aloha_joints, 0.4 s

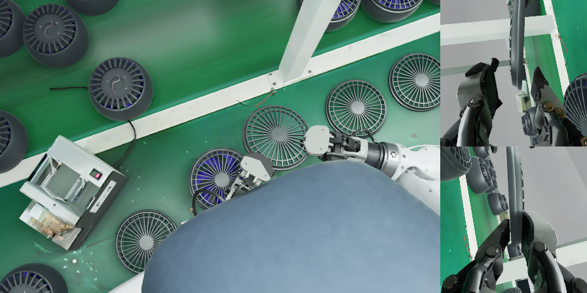R joints -113 -52 84 -88 -127 30 -62, 269 -197 127, 54 82 17, 10 -27 96, 13. L joints 63 -55 -4 -113 156 3 -29, 261 -93 151, 59 -79 -18, -10 15 -98, 34. Camera 182 15 1024, 15 -6 -99, -38 -93 0
[1.107, -0.961, -0.064, -1.970, 2.723, 0.046, -0.504, 0.28, -1.970, -0.906, 1.463, -1.542, -2.225, 0.530, -1.086, 0.10]

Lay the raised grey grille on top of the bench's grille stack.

[1.072, -0.992, -0.046, -1.937, 2.705, 0.048, -0.510, 0.23, -1.970, -0.906, 1.463, -1.541, -2.225, 0.530, -1.086, 0.00]
